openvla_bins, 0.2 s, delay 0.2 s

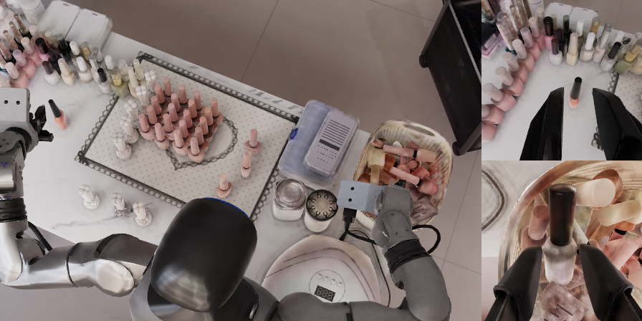R 266 81 1301, 6 7 100, 21 -98 6, 30. L -375 -94 1278, 5 -56 83, 100 5 -2, 22. Camera 1320, 0 -37 -93

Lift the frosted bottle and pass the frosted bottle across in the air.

128 128 128 127 127 129 0 128 128 128 128 128 128 71
